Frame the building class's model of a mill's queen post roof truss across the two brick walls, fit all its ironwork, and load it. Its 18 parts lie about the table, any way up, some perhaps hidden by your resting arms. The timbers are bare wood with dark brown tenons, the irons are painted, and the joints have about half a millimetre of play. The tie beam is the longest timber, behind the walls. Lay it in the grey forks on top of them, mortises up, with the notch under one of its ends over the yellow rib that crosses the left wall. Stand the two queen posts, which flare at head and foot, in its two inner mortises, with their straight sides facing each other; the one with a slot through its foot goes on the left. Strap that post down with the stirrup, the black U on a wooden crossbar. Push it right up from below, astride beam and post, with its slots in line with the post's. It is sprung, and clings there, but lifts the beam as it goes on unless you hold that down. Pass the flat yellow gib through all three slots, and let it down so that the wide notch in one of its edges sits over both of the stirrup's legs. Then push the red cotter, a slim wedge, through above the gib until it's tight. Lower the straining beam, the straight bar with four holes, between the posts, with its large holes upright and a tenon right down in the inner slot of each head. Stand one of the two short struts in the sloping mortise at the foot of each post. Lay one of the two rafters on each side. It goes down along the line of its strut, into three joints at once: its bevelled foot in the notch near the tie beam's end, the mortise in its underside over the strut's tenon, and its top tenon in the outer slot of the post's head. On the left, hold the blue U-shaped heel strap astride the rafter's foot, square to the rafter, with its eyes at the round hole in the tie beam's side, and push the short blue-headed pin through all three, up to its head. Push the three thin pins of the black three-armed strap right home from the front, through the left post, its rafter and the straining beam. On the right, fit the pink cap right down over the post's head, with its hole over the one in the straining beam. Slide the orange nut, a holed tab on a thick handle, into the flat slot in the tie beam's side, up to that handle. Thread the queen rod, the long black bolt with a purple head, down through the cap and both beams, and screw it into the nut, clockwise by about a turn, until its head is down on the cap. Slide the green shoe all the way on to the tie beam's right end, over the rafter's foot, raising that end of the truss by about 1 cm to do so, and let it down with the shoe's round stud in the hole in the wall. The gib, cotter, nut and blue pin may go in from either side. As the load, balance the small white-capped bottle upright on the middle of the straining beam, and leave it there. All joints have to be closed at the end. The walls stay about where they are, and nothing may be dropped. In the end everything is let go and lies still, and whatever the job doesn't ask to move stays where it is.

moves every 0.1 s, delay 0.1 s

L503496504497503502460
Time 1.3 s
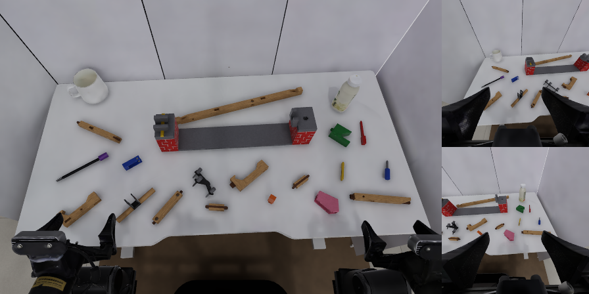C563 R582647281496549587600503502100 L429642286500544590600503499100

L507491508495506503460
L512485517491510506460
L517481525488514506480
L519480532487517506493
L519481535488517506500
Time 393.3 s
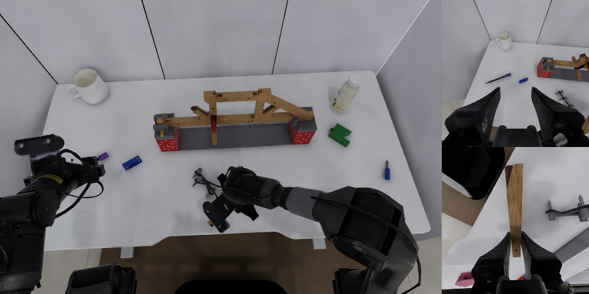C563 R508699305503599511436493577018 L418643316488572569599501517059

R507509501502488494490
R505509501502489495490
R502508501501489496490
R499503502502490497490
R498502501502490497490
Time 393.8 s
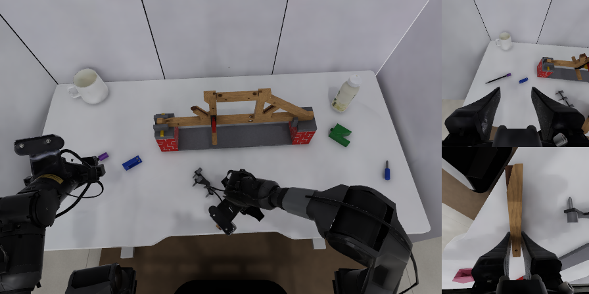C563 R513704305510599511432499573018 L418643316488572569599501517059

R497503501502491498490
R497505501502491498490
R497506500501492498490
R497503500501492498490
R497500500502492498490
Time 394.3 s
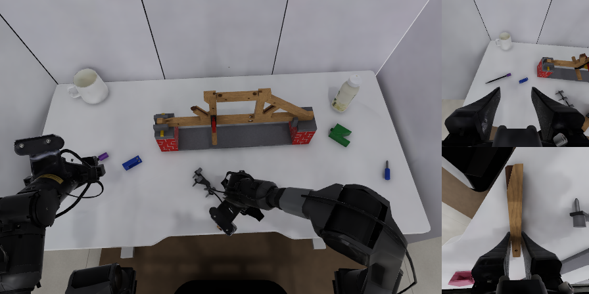C563 R513706305510599511431499572018 L418643316488572569599501517059

R497500500502492498490
R497500500501492498490
R497500500501491498490
R497500500501491498490
R497500500501492498490
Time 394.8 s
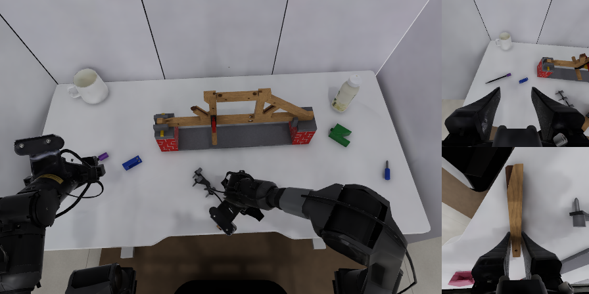C563 R513706305511599511430499572018 L418643316488572569599501517059

R498499500501495499490
R499500500500497499490
R499500499
hold
hold
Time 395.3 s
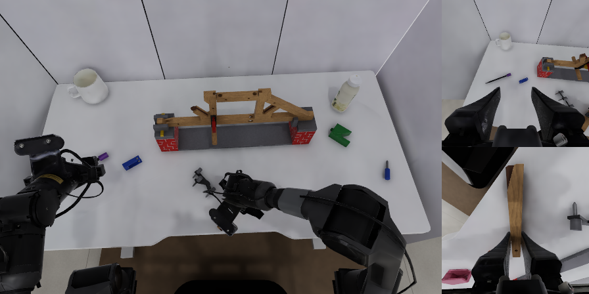C563 R512706306510599513426499567018 L418643316488572569599501517059

hold
hold
R500500499500501500514
R500499500500501501513
R500499500500501501510
R501497502
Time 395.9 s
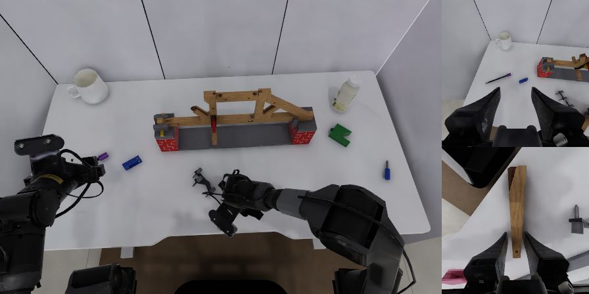C563 R512707305511599513425500566030 L418643316488572569599501517059

R500489500
R499482498
R498476497
R497472497
R496470497500508503500
R497469497500516504500
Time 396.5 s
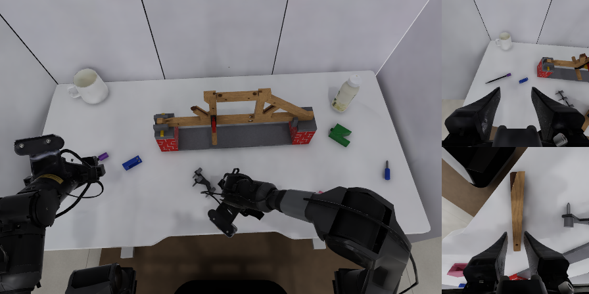C563 R512701305512598513426500567030 L418643316488572569599501517059

R498474498500522505518
R499480498500525506518
R499485499499525506508
R499486499499525506500
R499487500499525506500
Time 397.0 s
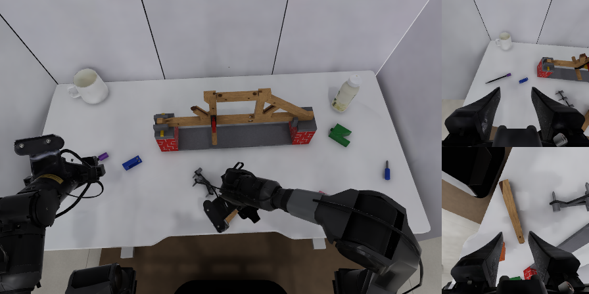C563 R511695303511599510446497584048 L418643316488572569599501517059

R500488501499526506500
R500489501499526505500
R500489501499526505500
R500489501500526505500
R499489502500527506500
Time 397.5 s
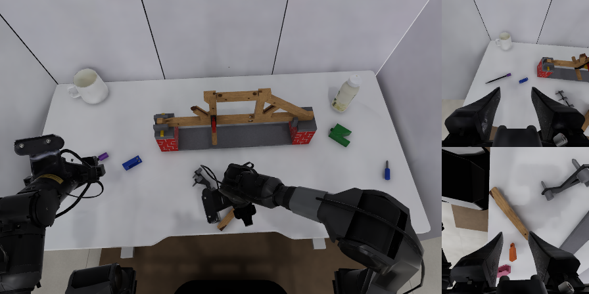C563 R510693302509599506476496597048 L418643316488572569599501517059

R499490502499527506500
R499490502499526505500
R499490502499526505500
R499490502499526505500
R500491502499526505500
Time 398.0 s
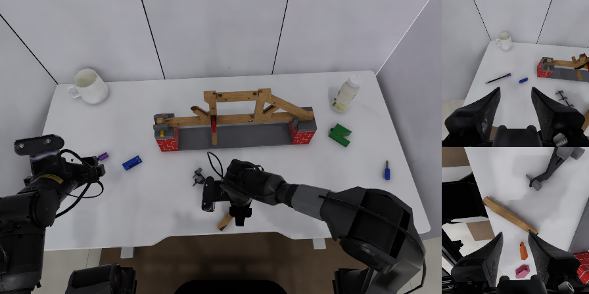C563 R510693302507600503510496599048 L418643316488572569599501517059

R499491502499526505500
R499491502499526504500
R499491502499526504500
R499491503499526504500
R499491503499526504500
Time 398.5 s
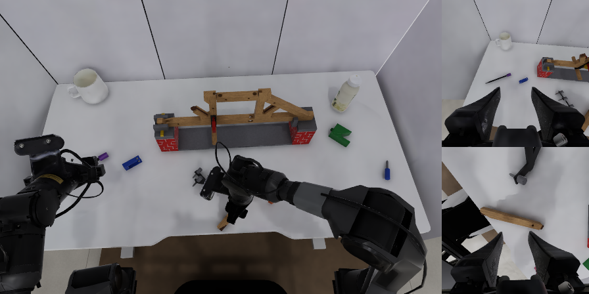C563 R510692302505600501542497591048 L418643316488572569599501517059

R499491503498526504500
R499491502498526504500
R499491502498526504500
R499491502498527504500
R499491503499526504500
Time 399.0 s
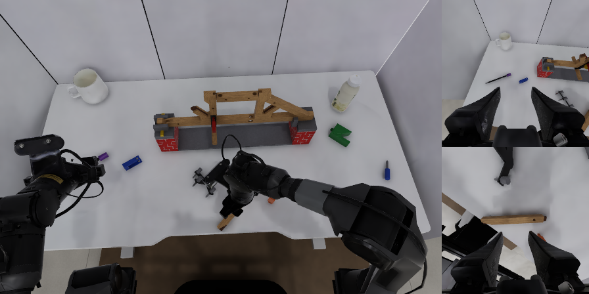C563 R509692302502600497570500571048 L418643316488572569599501517059

R499491503498526504500
R499492503498526503500
R499493503498526503500
R498493502498526503500
R498493502498526503500
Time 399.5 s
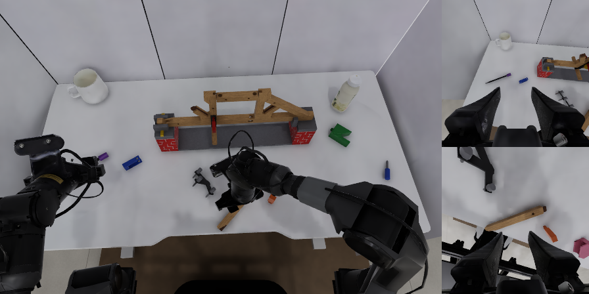C563 R509691302500600495590503544048 L418643316488572569599501517059

R498493502498526503500
R498494503498526503500
R498494503498526503500
R498494503497526503500
R499495503497526502500
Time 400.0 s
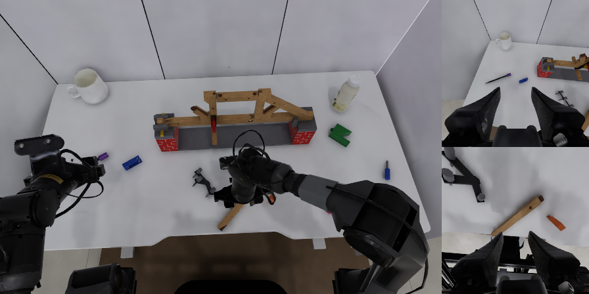C563 R509691302497600492599504512048 L418643316488572569599501517059

R499495503497526502500
R498496503497526502500
R498497503497526502500
R498498502497526502500
R498500502497526502500
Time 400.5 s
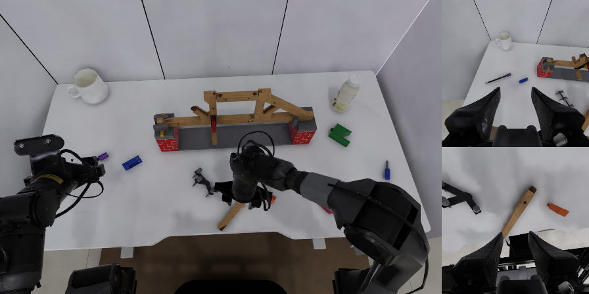C563 R508691303494599490598503478048 L418643316488572569599501517059

R498501502496526501500
R498503502496526501500
R498505502496524501500
R499507502497522501500
R500505502498515501500
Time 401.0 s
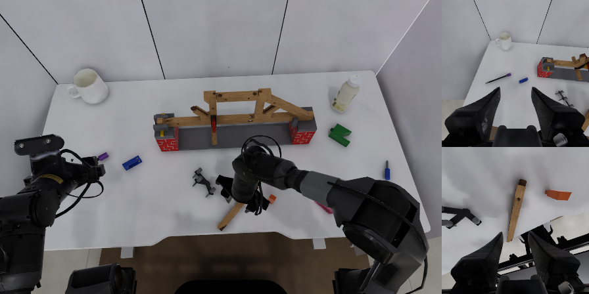C563 R508693303491599488586501448048 L418643316488572569599501517059

R500505502499510501500
R499505502499508501500
R499507501499507501500
R499506501499507501500
R500503501499505501500
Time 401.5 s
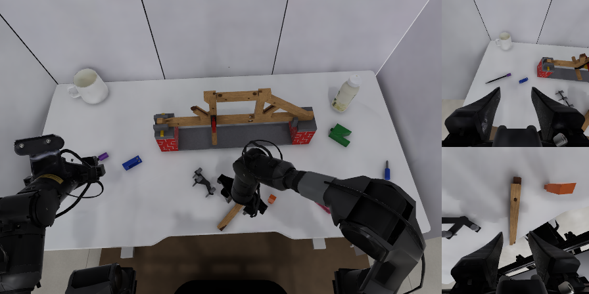C563 R507696303490599488579500439048 L418643316488572569599501517059

R500501501499504501500
R500499501499503501500
hold
R501499502
R500499502
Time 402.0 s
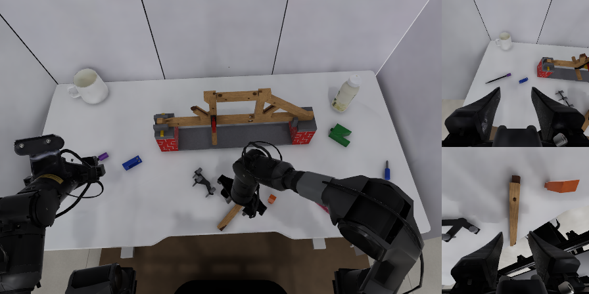C563 R507697302490599487578500437048 L418643316488572569599501517059

R501499502
hold
hold
hold
hold
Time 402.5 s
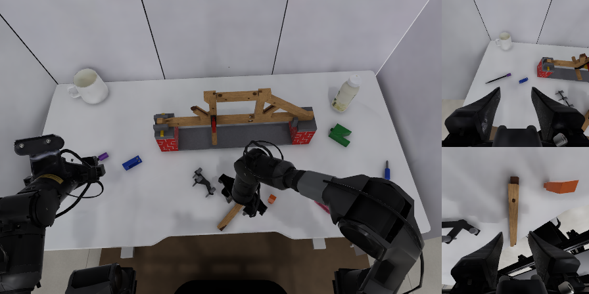C563 R508697303489599487577500436048 L418643316488572569599501517059

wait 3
R498507500501501501487
R496513500501503501487
R496516500500503500493
R497517499
R498516497
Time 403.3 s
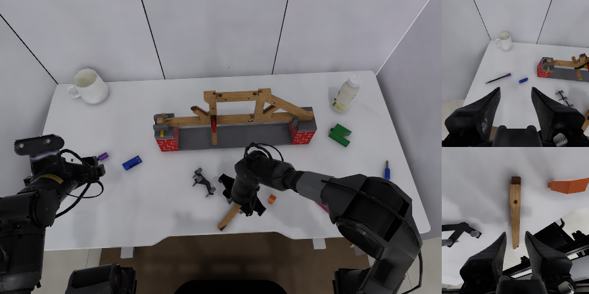C563 R507699303487599489575502433035 L418643316488572569599501517059

R499513497
R499512497
R498512497
R498512496
R498510496
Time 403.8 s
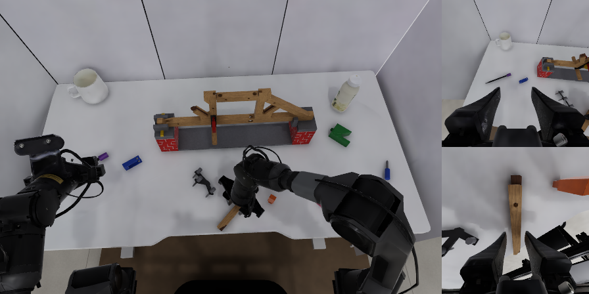C563 R507703304487599489574501432035 L418643316488572569599501517059

R499509495
R499509496
R499508496
R499506496
R499505496
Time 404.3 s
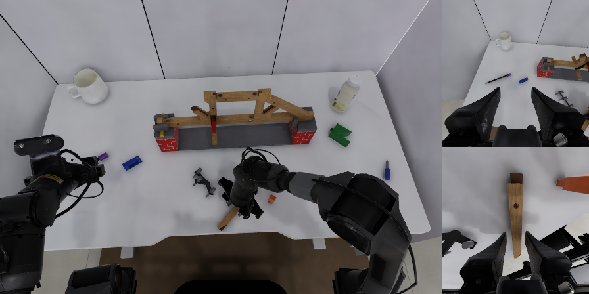C563 R506705303487599489573501432035 L418643316488572569599501517059

R500505496
R500505496
R500505496
R500503497
R499502498
R500501499
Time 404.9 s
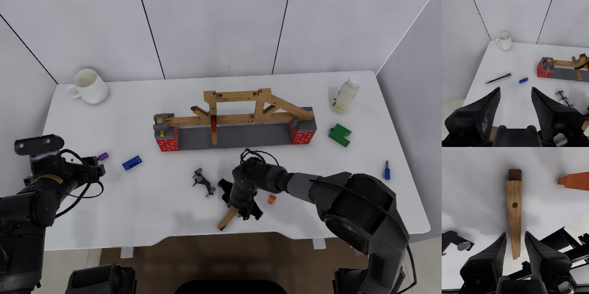C563 R506706302488599488574500432035 L418643316488572569599501517059

hold
hold
hold
R500500500501500500466
R500500500501500500466
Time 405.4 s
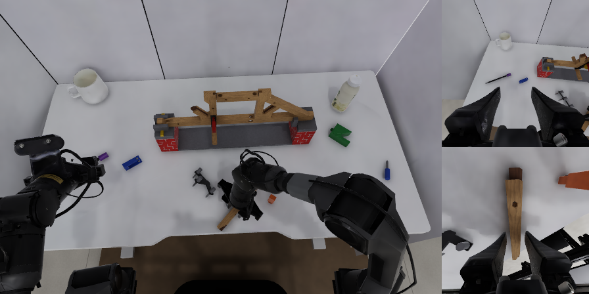C563 R506707302488599488574500433027 L418643316488572569599501517059

R500499500500500500482
R500499500500500500483
R500500500500500500483
R500500500500500500483
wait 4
R500493500
R500487501
R485474505503498506490
R470463509505495513490
R459464513507494517490
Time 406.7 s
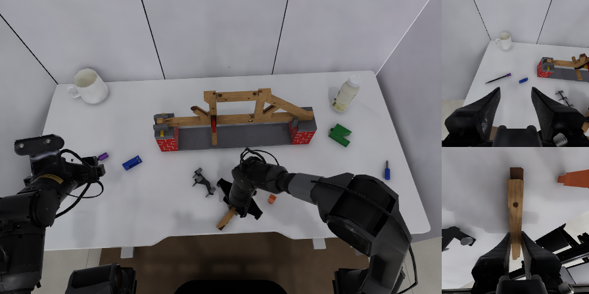C563 R504703303486598489575504434018 L418643316488572569599501517059

R456469514507493518490
R465478512506494515490
R464480514508495516490
R462480516509495517490
R466482515508496514490
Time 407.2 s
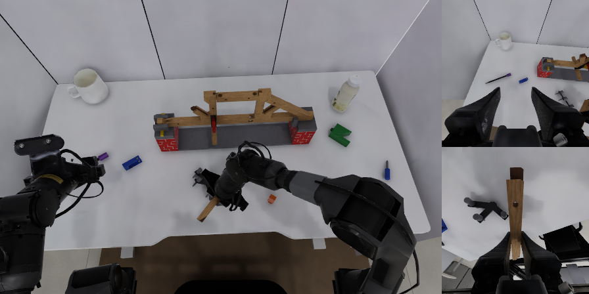C563 R490694307467594495577524441018 L418643316488572569599501517059

R465481516510496514490
R463480518511496515490
R468482516510496514490
R468480518511497514490
R466477521512497515490
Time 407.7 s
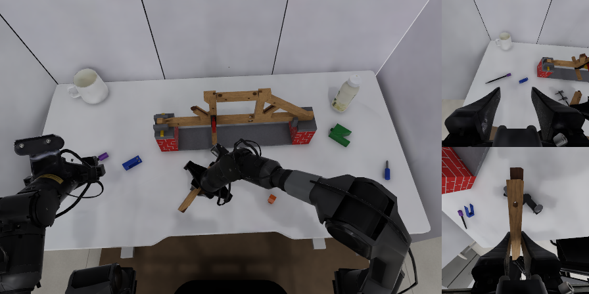C563 R477688313450587504574545450018 L418643316488572569599501517059

R470480518511498513490
R469476522513499514490
R466473525515499515490
R464469530519500516490
R465467533521502516490
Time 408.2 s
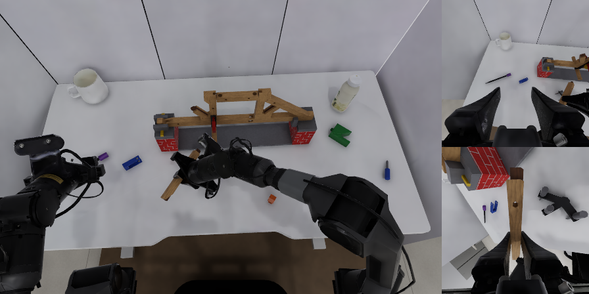C563 R465681320436575516565565461018 L418643316488572569599501517059

R469466535522504515490
R472466537522505514490
R476465538522506512490
R480466539522508510490
R485467538523510508490
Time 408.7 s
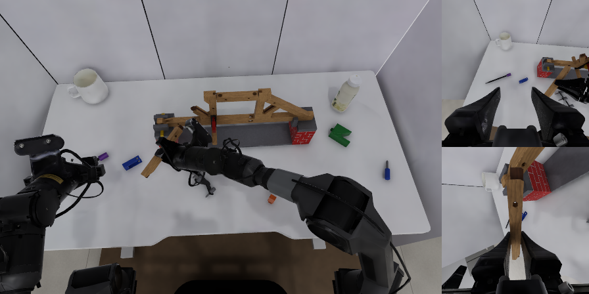C563 R454671334425555537551583479018 L418643316488572569599501517059

R489468538523512506490
R494469538522513505490
R498470537521514503490
R503473536520516501490
R506475534519517499490
